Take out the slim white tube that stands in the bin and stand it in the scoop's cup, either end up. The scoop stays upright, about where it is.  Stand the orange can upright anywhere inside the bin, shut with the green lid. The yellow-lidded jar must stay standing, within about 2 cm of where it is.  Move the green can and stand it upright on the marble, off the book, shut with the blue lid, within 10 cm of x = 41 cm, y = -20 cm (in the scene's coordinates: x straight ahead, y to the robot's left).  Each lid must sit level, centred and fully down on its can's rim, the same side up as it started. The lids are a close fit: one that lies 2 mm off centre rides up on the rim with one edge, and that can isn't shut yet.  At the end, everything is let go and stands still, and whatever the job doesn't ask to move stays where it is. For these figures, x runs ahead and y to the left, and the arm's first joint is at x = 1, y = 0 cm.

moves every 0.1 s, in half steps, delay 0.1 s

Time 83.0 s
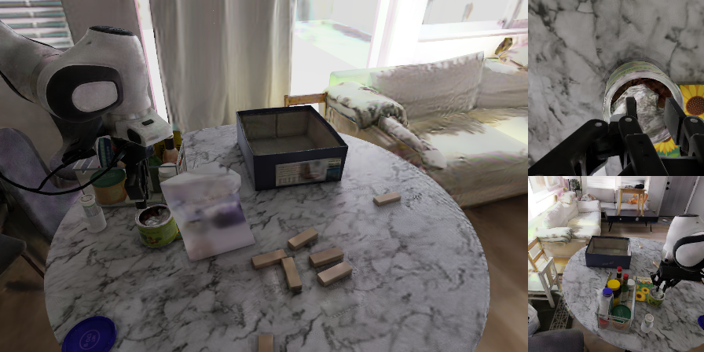C535 R435618391494600499486501599028e383485312

R518498466503512490500
R517496468503508490500
R516496470502508492500
R516496470502506492500
R515496472502506492500
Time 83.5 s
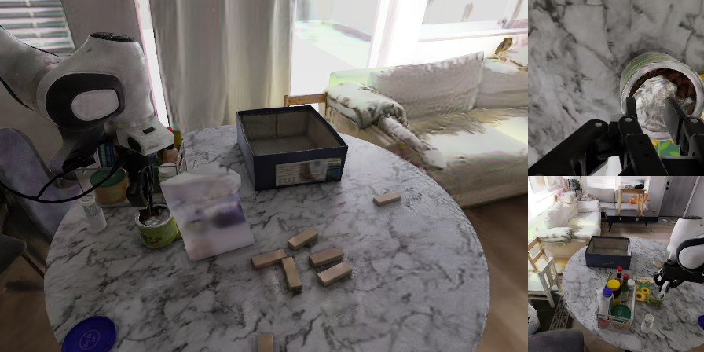C535 R438620387496600499491501600028e383484312

R515496472502506492500
R510494476502504492500
R507494481502504492500
R504492484502502492500
R503492486502502492500
